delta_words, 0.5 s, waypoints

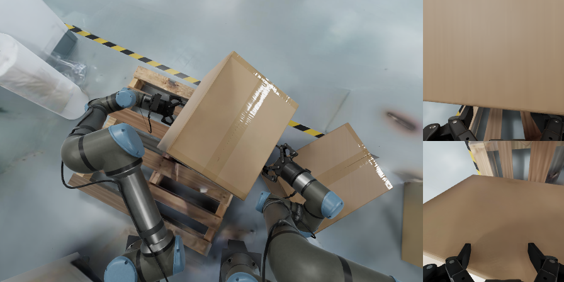R 172 922 159, -53 54 65, -59 31 -75, 88. L -192 1090 384, 93 25 -28, -31 12 -94, 88. Camera 1326, -5 97 22, 100 6 0

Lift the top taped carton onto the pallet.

R left 21 down 20 away 13 ccw 1 L left 19 down 22 away 4 tipnear 1 ccw 1 tipright 1
